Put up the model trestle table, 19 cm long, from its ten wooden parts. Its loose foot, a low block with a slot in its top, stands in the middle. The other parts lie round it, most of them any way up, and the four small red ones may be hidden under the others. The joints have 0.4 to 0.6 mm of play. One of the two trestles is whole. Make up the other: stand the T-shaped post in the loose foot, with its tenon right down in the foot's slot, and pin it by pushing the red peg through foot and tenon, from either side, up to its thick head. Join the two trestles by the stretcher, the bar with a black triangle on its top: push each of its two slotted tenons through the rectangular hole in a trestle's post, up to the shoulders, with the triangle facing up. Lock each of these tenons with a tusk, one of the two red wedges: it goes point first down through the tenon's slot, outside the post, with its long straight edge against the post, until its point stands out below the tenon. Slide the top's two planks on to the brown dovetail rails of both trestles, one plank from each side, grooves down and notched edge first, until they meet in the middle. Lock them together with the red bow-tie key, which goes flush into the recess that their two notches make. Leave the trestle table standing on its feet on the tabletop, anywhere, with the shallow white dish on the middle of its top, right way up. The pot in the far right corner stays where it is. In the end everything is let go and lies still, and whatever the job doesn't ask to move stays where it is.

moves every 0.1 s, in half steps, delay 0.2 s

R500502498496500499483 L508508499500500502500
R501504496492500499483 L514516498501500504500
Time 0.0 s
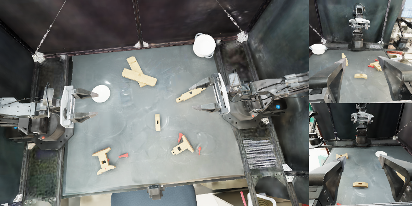C571 R531658306401502487487500599063 L451655300599500510510489401063

R499508490482498496490 L533540494501502510500
R500510484475496492500 L546556492500504514500
R500510488481498493500 L535542493501504510500
R499512490481498493500 L535544493503504510500
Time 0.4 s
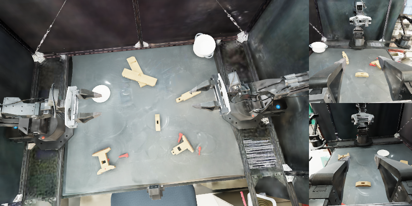C571 R532659305401503487487507599047 L454659300599504511511490401063

R500514488475498492500 L542550492500504512500
R498516486471498490500 L552560491502504514500
R498514484471498490500 L552558491502504512500
R498514486471498492500 L553554493503504510500
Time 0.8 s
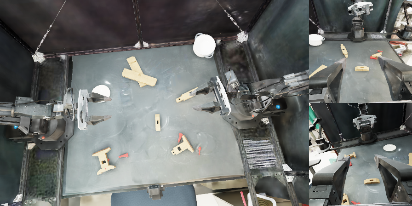C571 R532661303401505485487522597047 L461670300599513510511491401063

R498512484471498492500 L554552491503506510500
R498514484473498490500 L552554491503506508500
R498514484473498490500 L552556491503504508500
R498512486471500490500 L550554491503504506500
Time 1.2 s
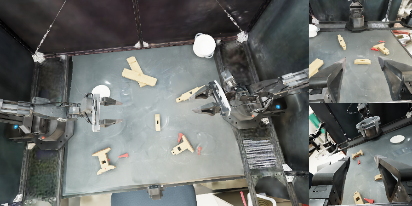C571 R532663300402507483487540591047 L469683300597523509510494401063

R498512486471500488500 L548556490503504506500
R500516484471500488500 L550556491501504504500
R500516484473500488500 L548556490501504504500
R500520482470500486500 L548554490503504505500
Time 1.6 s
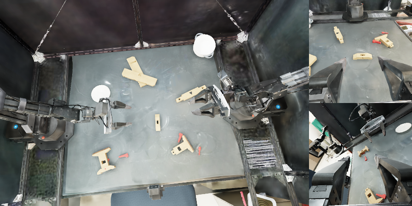C571 R532665298402511481490557582047 L476696299595530508509496400063

R499524480464502481500 L548556490504504503500
R500518486476500487500 L534532491
R500520484476502487500 L523514491
R500526484472504482500 L521504493501502496500
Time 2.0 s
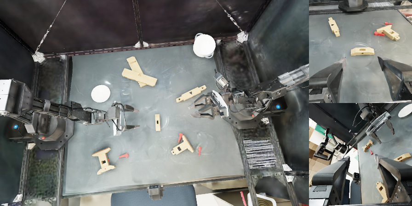C571 R532668295403516479497573569047 L483708299593535507508498400063

R503532478467504477500 L515498492
R503536480465504475500 L511490491
R501534480465506475500 L509484491
R501534480467508475500 L507482491501502494500
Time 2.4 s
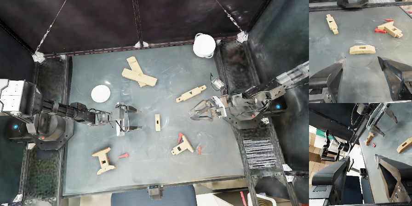C571 R532672292405523478508585553047 L485712299593536507508499400063

R501530476467508475500 L507484491
R501526476467510473500 L507482491
R499524476467512473500 L507484495
R497520475467512475500 L505488497
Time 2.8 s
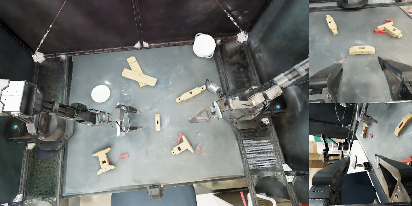C571 R533679289409534477525591533047 L485712298593536507508499400063

R497520475469514474500 L502488498
R497522475469514474500 L502492500
R498522473469516474500 L500494500
R498524473471516474500
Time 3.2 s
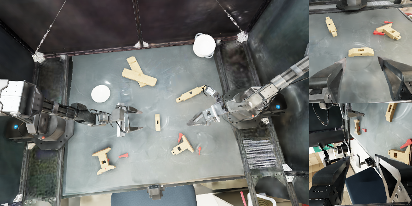C571 R533685286414545477543589511047 L486710298594534507507499400063

R497522475471518474500
R497520475472518472500
R497522475474520472500
R497522475474520472500
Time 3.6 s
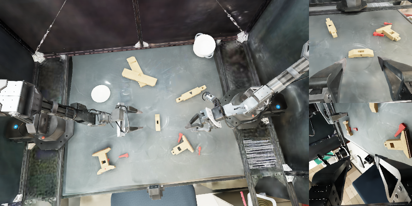C571 R533690283420556477559580489047 L486710298594534506507499400063

R498520473473520474500
R498520473473522474500
R497520475475522474500
R497522475475524474500
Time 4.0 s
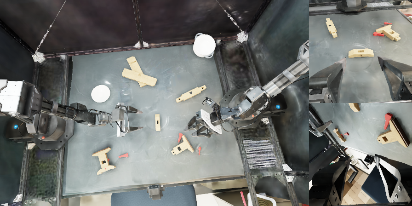C571 R533696280428566478570564468047 L486710298594534506507499400063

R497520475475524474500
R497520475475524474500
R495518475475526474500
R495520479475528474500
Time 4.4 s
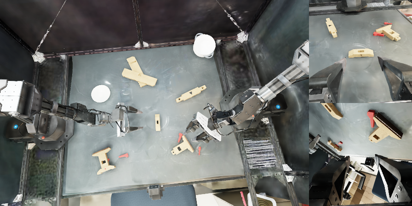C571 R534703277438576478573545449047 L486710298594534506507499400063

R493518479477528477500
R495522481477528477500
R492508485484518486500
R492506487486518488500
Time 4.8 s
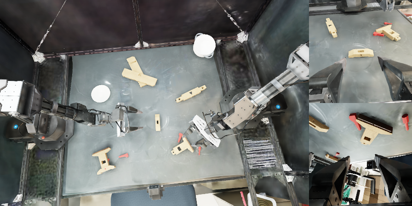C571 R534708274448583477569524432047 L486710298594534506507499400063

R491506489486518488500
R491508489486518488500
R491500493489512492500
R491500491491510495500
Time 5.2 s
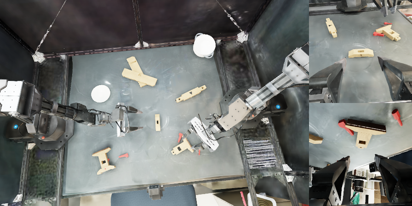C571 R534712272455586476563511423047 L486710298594534506507499400063

R491500491491512493500
R491504489489514492500
R491498493491512495500
R491496495492508497500
